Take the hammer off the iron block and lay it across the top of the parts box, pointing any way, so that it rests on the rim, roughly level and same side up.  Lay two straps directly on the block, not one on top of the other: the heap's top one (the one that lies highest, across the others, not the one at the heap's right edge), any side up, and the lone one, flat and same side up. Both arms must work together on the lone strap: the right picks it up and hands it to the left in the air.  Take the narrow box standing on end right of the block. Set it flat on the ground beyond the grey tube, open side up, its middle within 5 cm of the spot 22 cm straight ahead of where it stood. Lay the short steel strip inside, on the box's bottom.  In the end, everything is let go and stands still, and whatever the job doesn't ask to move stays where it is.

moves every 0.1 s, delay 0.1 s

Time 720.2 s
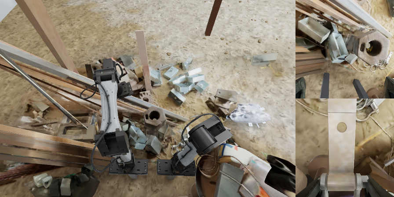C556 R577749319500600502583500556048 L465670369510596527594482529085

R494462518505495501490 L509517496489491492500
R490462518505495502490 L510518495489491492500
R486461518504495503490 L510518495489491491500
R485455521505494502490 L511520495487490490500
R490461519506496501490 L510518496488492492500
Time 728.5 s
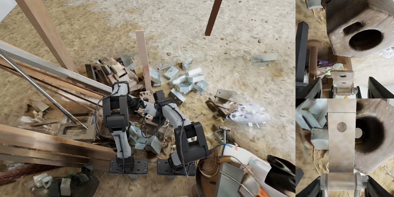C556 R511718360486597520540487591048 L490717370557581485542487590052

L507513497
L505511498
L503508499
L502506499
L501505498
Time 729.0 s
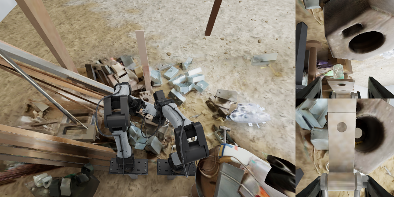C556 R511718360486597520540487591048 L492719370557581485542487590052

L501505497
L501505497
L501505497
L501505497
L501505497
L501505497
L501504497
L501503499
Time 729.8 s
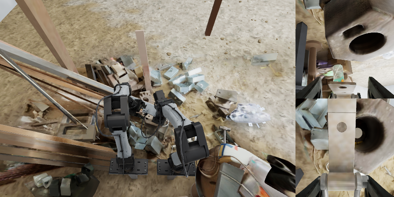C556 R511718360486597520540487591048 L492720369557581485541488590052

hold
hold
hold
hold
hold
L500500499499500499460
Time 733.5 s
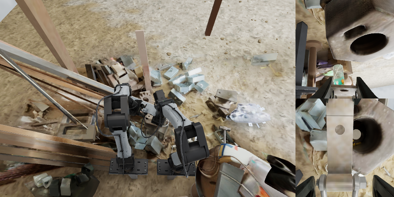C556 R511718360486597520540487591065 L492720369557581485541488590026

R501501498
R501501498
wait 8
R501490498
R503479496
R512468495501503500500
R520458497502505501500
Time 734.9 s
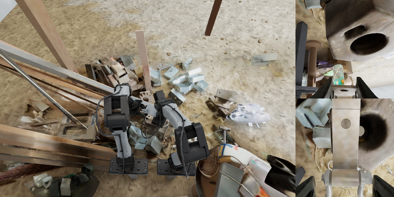C556 R512715358487598518540489591066 L492720369557581485541488590026

R521461498502505501500
R530477497501507502500
R535492496499509502500
R541500496499511503500
R528502496499507503500
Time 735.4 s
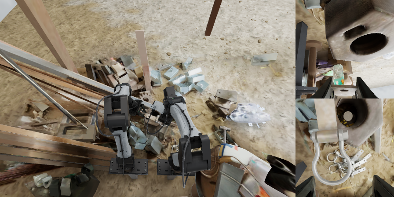C556 R528708357490597521554488583066 L492720369557581485541488590026

R526503497500506504500
R528502499502506505500
R536504500502509505500
R527502502503506504500
R525503504503506504500 L495503503499500501490
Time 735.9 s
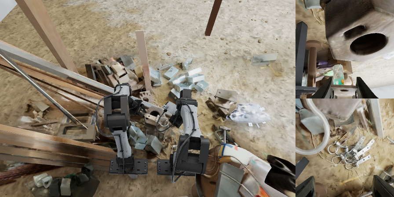C556 R541710354491598520566491575066 L492720369557581485541488590026

R528506505503507504500 L491506505498499502490
R536510504502510505500 L487509507496499502490
R527508504503507504500 L489511503496500502490
R524512505503507504500 L485513502495499503490
R525515505504509504500 L484514502495500504490
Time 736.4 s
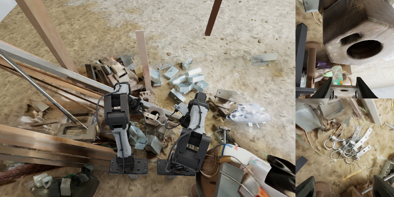C556 R554715353491597520576493565066 L489722372555582483540491591026

R532521505503512504500 L481515505495499504490
R526515505504510503500 L484513503496500504490
R523518507505509503500 L487513500496500503490
R522522508505510503500 L489513498496500503490
R526531506504513504500 L489516499496500503490
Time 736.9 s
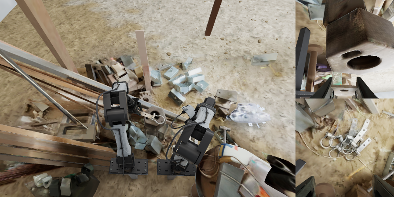C556 R563723352491597521584496554066 L486725374553583482539495592026

R520522506504511502500 L491514499496500502490
R517523508505511502500 L492512499497500502490
R517526509506513501500 L493511500
R518537506504516503500 L493512499
R515528505504513502500 L493512499
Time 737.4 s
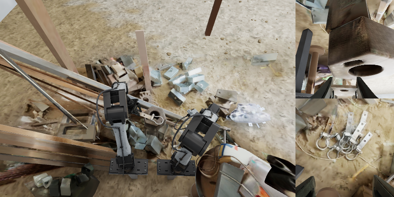C556 R570736350492597521591499540066 L484728375552583480539498592026

R514527508505513501500 L494513500
R514529510506513500500 L494513500
R514538507505515501500 L494515500
R511529506505513501500 L494513500
R513528508506513501500 L495514499
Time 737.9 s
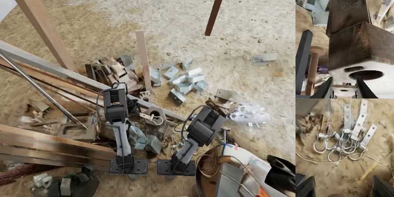C556 R572750348492598520596503527066 L483730375552583480538498592026

R515530510506514500500 L495515498499501501490
R515539508505516501500 L495516498
R511529507505513501500 L496515497
R513528507505513500500 L496515497
R516530509506514499500 L496515497
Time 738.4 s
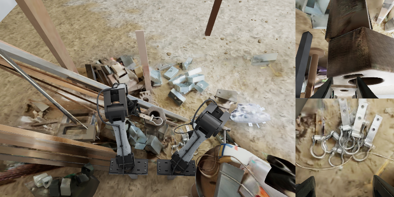C556 R574763347493597521599504513066 L483733376552583480539498592026

R516539507505516500500 L496516496
R513530507505513500500 L496515495
R516528511506512499500 L496513494
R519530516507511497500 L496511493
R518538514506512498500 L497510492
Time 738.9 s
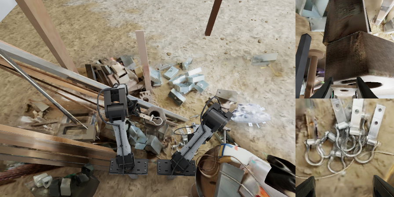C556 R576777346494597522600506499066 L483734377552584481539497592026

R513530511505510499500 L497510492
R512525512505508499500 L497509493
R513521515505506498500 L498507496
R511523515504505498500 L498506496
R507521511503505499500 L498506495
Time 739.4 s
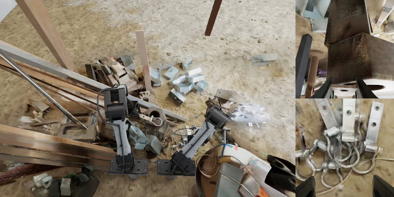C556 R578790348496597524599506491066 L483735376551583480539498592026

R505518508503504499500 L498506495
R505511507503503499500 L498506495
R504509507503502499500 L498506495
R504508508502502499500 L498506495
R504510508 L498505496
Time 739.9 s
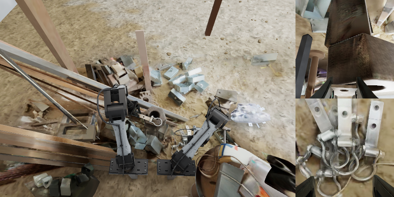C556 R579795349497597525599506489066 L482736375551583479539499592026

R502511507 L498503498
R502512506
R501511505
R502508505
R502504504
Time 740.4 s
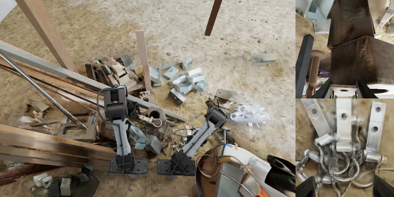C556 R579798350497597525599506488066 L482737375551583479539499592026

R503502504
R503502503
R503502503
R503502503
R503502503
R503502503
R503502503
R502502503
R501502501
hold
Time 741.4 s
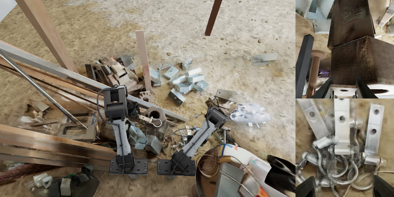C556 R580798351498597526599506488066 L482737375551583479539500592026

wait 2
L501502501
L501505502
L501504502500500500516
L501502503500500501516
L501500503501500501514
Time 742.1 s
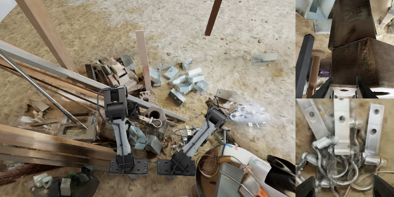C556 R580798351498597526599506487066 L482738374551583478539500592040

L501501503
L500501503
L500500503
L500501503
L501501503
L501500503
L501500503
L500500503
L500501503
L500501503
L501500503
L501500503
L501501503
L500501503
L500500503
L500500503
R499508504 L496493505
R499516507 L491485506
R499523509 L482474507
R498525510 L475466505501500502500
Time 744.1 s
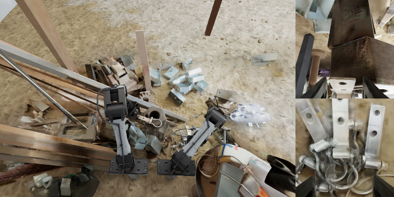C556 R580804352497597525599506487066 L479734377552583479538500592040

R499518508 L478470501
R500515507 L475470493501502505500
R500513506 L472468487502503507500
R500514506 L468466487504503509500
R499514505 L463465487505502510500
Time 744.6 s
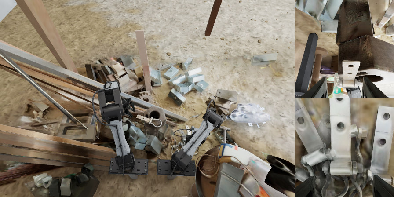C556 R580810355497597526599506487066 L470726375550584479537501593040

R499513505 L462467486505503511500
R499512505 L464470485504503510500
R500507503 L475477489503503508500
R499505501 L479479491503504508500
R500504501 L481481492503504507500
